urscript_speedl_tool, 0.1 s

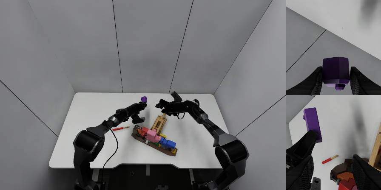R 125 744 509, -57 70 43, 69 69 -20, 48. L 15 798 569, 51 52 69, -78 61 12, 34. Camera 970, 2 77 63, 100 -2 0

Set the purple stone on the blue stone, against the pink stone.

speedl(in_tool([0.001, 0.003, 0.003, 0.00, 0.00, 0.00]), a=5) # right
rq_move(131) # right
speedl(in_tool([0.077, -0.083, -0.024, 0.23, 0.17, -0.03]), a=5) # left
rq_move(255) # left
